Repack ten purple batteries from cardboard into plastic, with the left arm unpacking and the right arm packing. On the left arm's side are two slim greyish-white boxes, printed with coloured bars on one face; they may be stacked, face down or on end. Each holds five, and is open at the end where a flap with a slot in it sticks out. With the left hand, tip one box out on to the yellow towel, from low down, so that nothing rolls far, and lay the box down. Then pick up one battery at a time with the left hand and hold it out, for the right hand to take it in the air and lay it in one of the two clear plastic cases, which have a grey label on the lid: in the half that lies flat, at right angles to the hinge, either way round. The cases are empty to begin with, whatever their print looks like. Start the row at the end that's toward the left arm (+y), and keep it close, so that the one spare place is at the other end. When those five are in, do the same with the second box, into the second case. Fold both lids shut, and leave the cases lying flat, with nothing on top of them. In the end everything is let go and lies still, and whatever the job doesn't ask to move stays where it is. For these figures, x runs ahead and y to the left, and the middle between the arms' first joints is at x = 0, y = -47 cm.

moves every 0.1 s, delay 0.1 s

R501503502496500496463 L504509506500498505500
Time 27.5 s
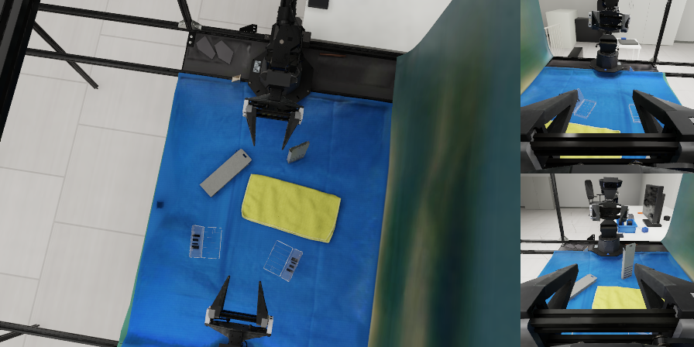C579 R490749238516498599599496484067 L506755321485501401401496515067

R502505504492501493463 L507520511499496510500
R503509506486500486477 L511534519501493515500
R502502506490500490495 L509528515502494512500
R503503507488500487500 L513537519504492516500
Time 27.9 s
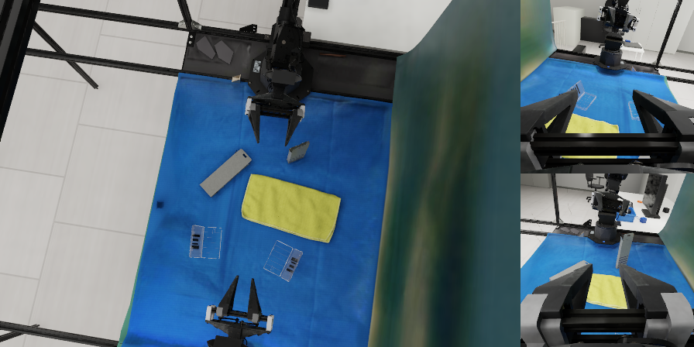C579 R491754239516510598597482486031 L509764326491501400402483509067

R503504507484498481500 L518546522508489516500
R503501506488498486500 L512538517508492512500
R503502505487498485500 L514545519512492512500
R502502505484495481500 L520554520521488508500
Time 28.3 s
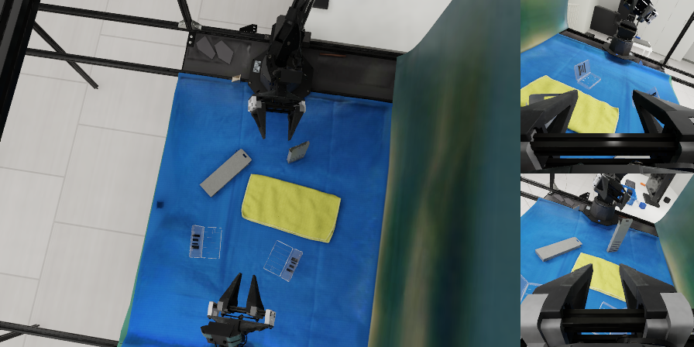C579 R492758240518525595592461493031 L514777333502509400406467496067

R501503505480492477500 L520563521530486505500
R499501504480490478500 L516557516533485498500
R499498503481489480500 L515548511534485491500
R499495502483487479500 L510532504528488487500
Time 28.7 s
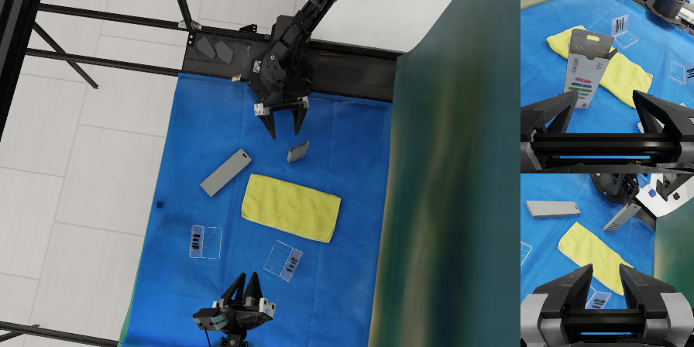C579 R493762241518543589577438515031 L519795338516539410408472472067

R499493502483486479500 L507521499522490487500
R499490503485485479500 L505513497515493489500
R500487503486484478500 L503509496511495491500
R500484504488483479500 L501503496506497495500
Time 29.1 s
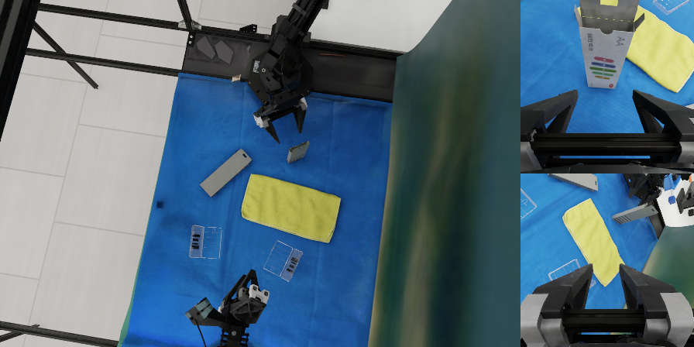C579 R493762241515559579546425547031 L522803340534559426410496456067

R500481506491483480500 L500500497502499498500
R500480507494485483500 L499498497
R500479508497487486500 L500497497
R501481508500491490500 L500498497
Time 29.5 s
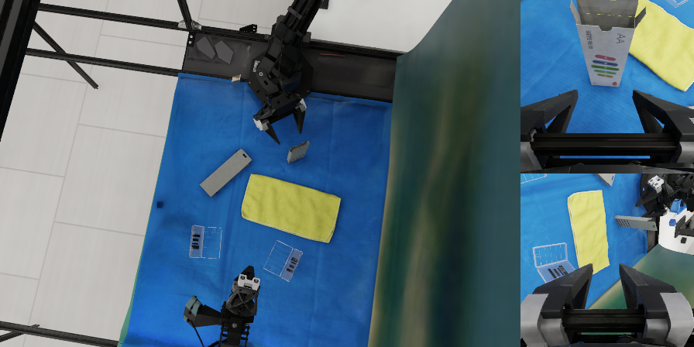C579 R493759242514565575519424562031 L522804339535560428411499455067

R501482507501494493500 L500498497
R501485505502497497500 L499498497
R500489502 L499498498
R501489501
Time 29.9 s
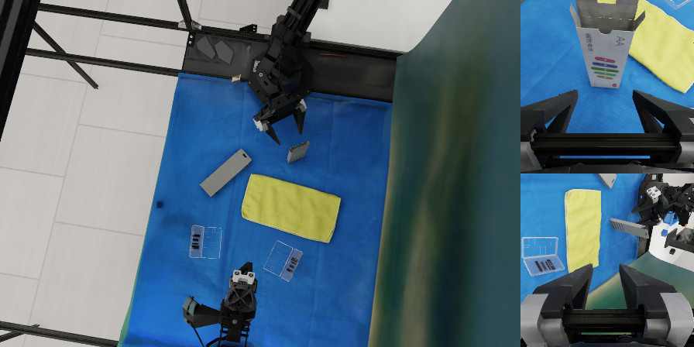C579 R493756244513565575507424565031 L522803339536559428411499455067

R501490501503501500500
R500490501503501500500
R500490502
R500491501
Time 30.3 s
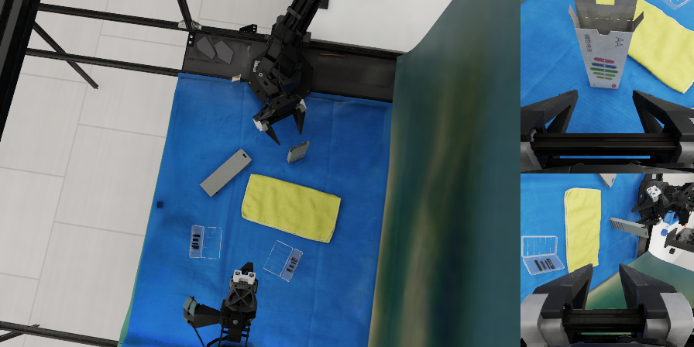C579 R493756244513565575507424565031 L522803339535559428411499455067

R500494501
R499497500
R500498500
hold
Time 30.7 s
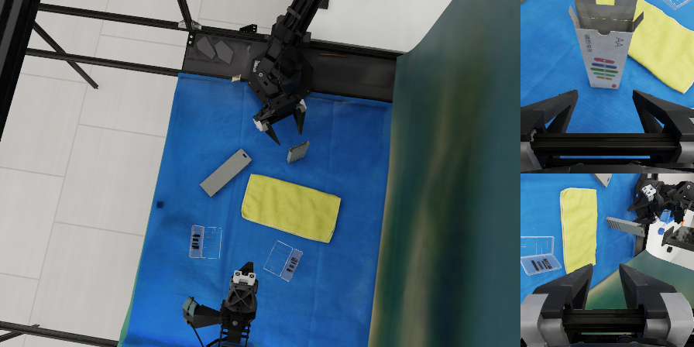C579 R493754244514564576508423563031 L522803339535559428411499455067

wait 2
L502496496496502498500
L505493493491504496500
L510495489489505494500
L513500487489506493500
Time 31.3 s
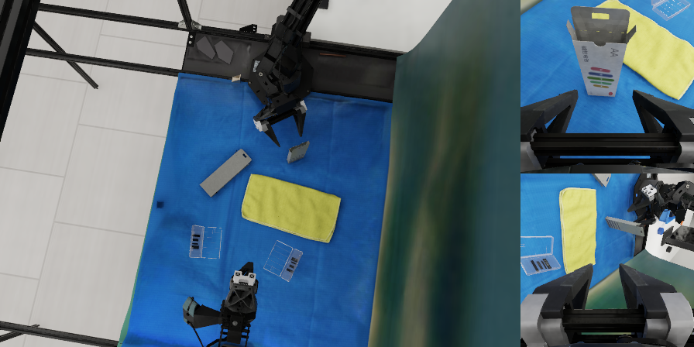C579 R493754244514564576508423563031 L522801336534553422409497458067

L514508486494504494500
L512515486499503495500
L508516489502502497500
L506514492502501498500
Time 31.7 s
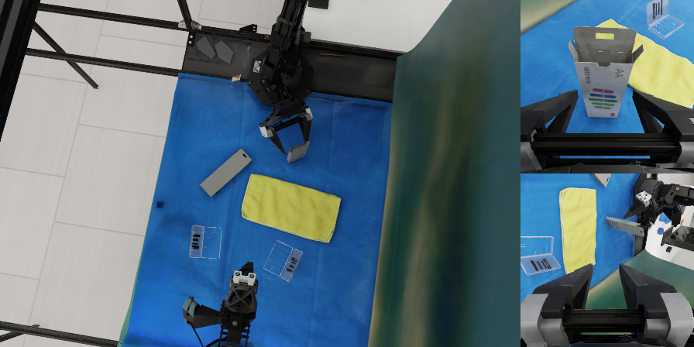C579 R493754244514564576508423563031 L527802330534544417408497461067

L503508496
L501502498
hold
hold
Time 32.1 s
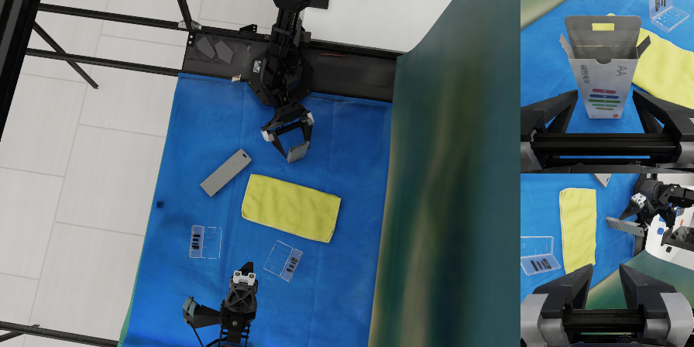C579 R493754245514564576508423563031 L527805328533546417407500462067

hold
L502499501
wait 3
L501501502
L501502502
hold
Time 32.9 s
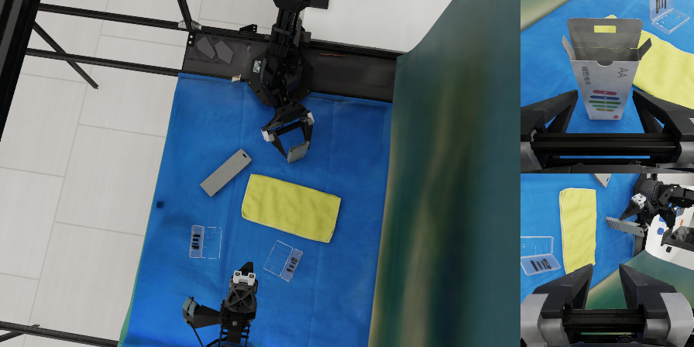C579 R493754245514564576508423563031 L528805328534545417408499462067

hold
hold
hold
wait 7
L500500500500500500478
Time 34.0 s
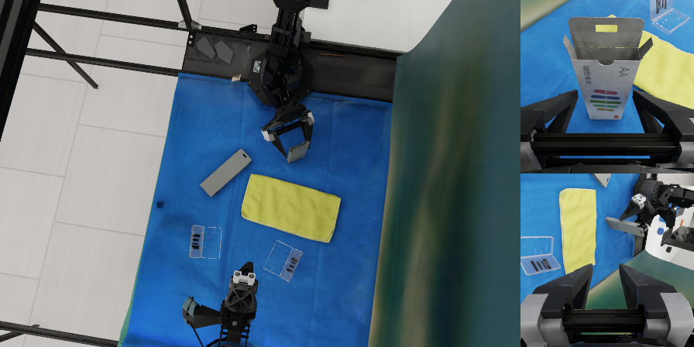C579 R493754245514564576508423563031 L528805328534545417408499462067

L500499500500500500478
L499500500500501500488
L499501500500500500492
L499500500500500500492
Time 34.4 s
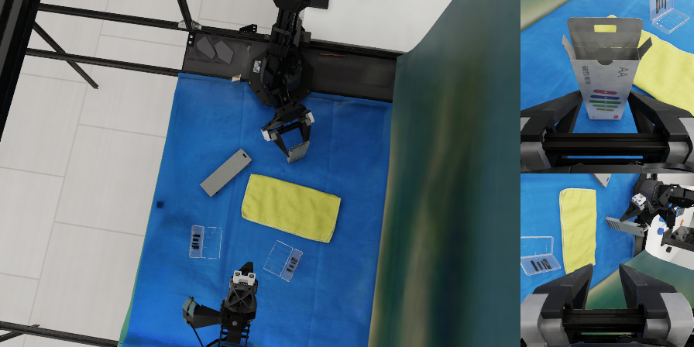C579 R493754245514564576508423563031 L528805328534545417408499462053

L499500500500500500493
hold
hold
L499491500499501501490
L498481499498501502490
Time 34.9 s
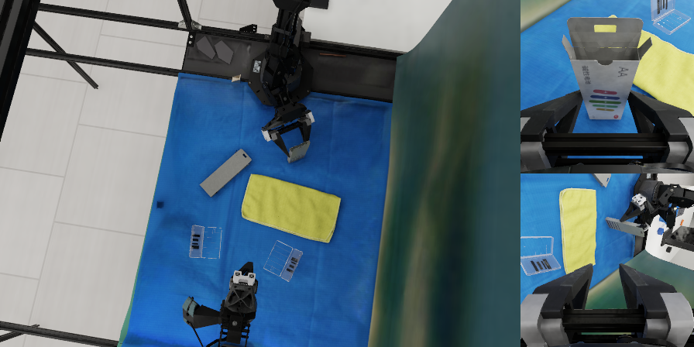C579 R493754245514564576508423563031 L528805329534545417408499461053

L490479496499506513490
L483482492500511524490
L479487489510514526490
L478492489520518520490
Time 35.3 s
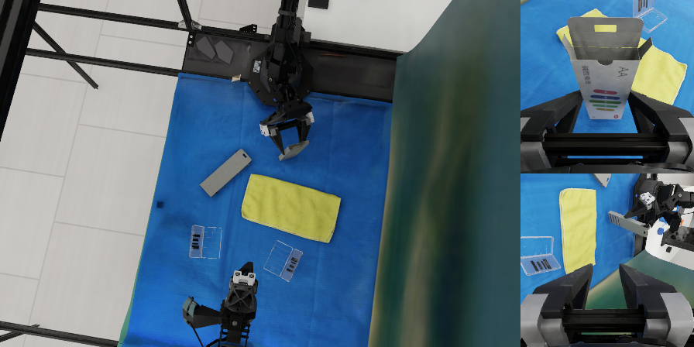C579 R493754245514564576508423563031 L524801329517553417406482470053

L477494489527519515490
L480496491532519509490
L485499493534521502490
L489499493534520500490
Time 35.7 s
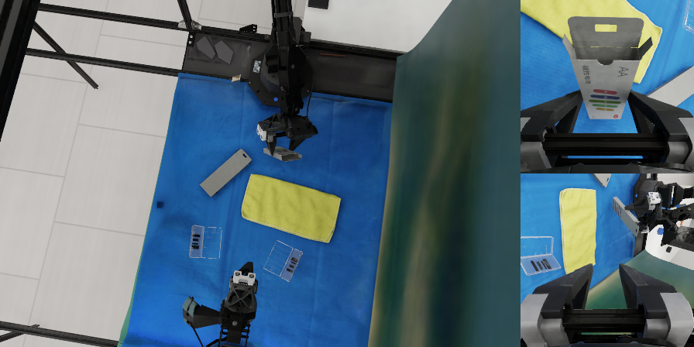C579 R493754245514564576508423563031 L515802327488579440406472482053

L492499493534518498490
L492499493534518497490
L490500493533518494490
L489501493533518492490
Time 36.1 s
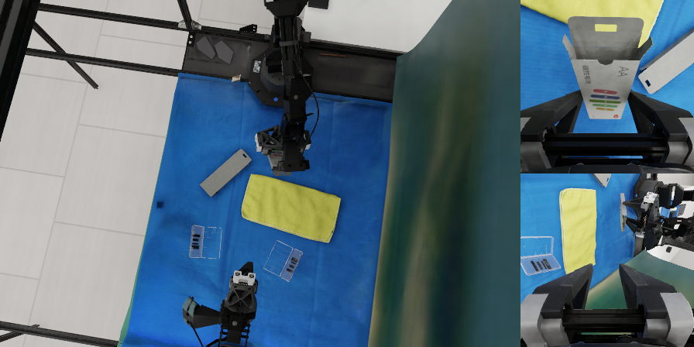C579 R493754245514564576508423563031 L512804326480597485402479493053

L490503493532517489490
L491505493532517487490
L493510494529514487490
L494514494526512487490
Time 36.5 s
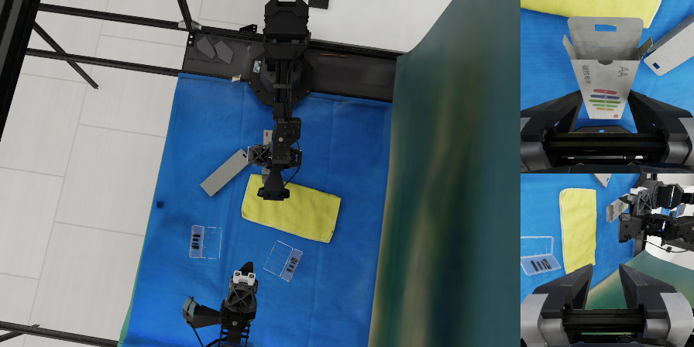C579 R493754245514564576508423563031 L509808325494595530401492507053

L496507486522507491490
L496498479520503494490
L497492478515500496490
L498491482511500497490
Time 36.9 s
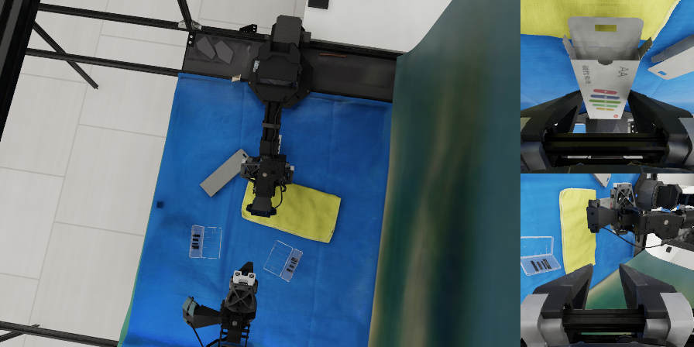C579 R493754245514564576508423563031 L507813321507582557401498515053

L498491488504500499490
L498491492
L498490495
L498490495
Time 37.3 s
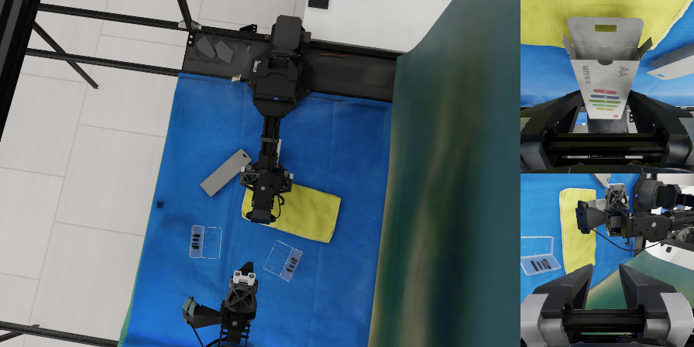C579 R493754245514564576508423563031 L507813319508577563401499515053

L498491495
L498491496
L498492497
L499493498
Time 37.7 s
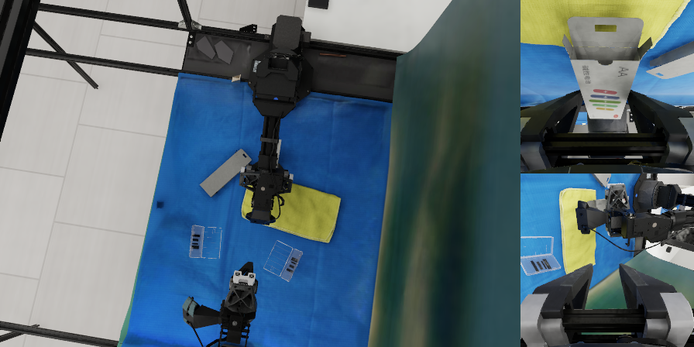C579 R493754245514564576508423563031 L507812318508577563401499515053

L499494497
L500496498
L500498499
hold
